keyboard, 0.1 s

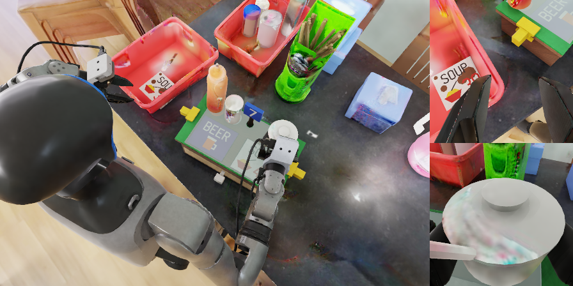R 172 676 269, 27 25 93, 96 3 -29, 59. L -221 609 364, 78 62 12, 16 -2 -99, 40. Camera 809, -1 94 35, 100 1 0

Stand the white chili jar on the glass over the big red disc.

R> f2 s1 x15 L> x1
